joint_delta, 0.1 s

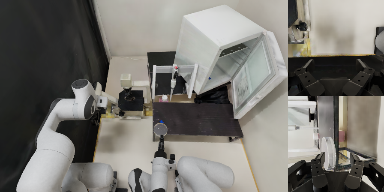R joints -14 -55 128 -158 152 209 14, 215 -108 170, 91 -14 -39, -39 4 -92, 53. L joints -1 -41 0 -154 0 112 46, 320 276 314, -3 1 -100, -100 3 3, 85. Camera -105 -15 1177, 55 1 -83, -2 -100 -3

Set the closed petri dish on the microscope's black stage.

R474444514527487507528501
